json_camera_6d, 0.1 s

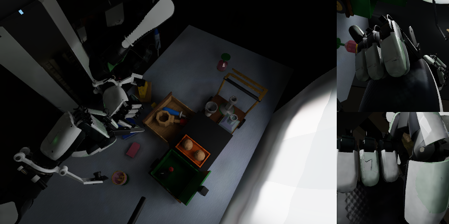R -141 50 455, 33 -22 92, -34 88 33, 15, tips 40 89 66, 40 49 70, 23 74 8, 39 72 -5, 53 72 -17. L -118 33 657, 16 79 59, 27 53 -80, 57, tips 28 -113 74, 30 -31 78, 20 -74 9, 32 -73 -5, 47 -73 -20. Camera 717, 0 -41 -91
{"right": {"position": [-0.141, 0.050, 0.455], "rotation": [0.881, 0.420, -0.217, -0.339, 0.882, 0.328], "gripper": 0.015, "thumb": [0.040, 0.089, 0.066], "index": [0.040, 0.049, 0.070], "middle": [0.023, 0.074, 0.008], "ring": [0.039, 0.072, -0.005], "little": [0.053, 0.072, -0.017]}, "left": {"position": [-0.118, 0.033, 0.657], "rotation": [0.949, -0.288, 0.129, 0.271, 0.535, -0.800], "gripper": 0.057, "thumb": [0.028, -0.113, 0.074], "index": [0.030, -0.031, 0.078], "middle": [0.020, -0.074, 0.009], "ring": [0.032, -0.073, -0.005], "little": [0.047, -0.073, -0.020]}}

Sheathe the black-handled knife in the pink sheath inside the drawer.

{"right": {"position": [-0.141, 0.050, 0.455], "rotation": [0.881, 0.421, -0.218, -0.340, 0.882, 0.327], "gripper": 0.000, "thumb": [0.040, 0.089, 0.066], "index": [0.040, 0.049, 0.070], "middle": [0.023, 0.074, 0.008], "ring": [0.039, 0.072, -0.005], "little": [0.053, 0.072, -0.017]}, "left": {"position": [-0.125, 0.058, 0.642], "rotation": [0.899, -0.334, 0.283, 0.427, 0.526, -0.735], "gripper": 0.055, "thumb": [0.028, -0.112, 0.074], "index": [0.030, -0.031, 0.078], "middle": [0.019, -0.074, 0.009], "ring": [0.032, -0.073, -0.005], "little": [0.047, -0.073, -0.020]}}
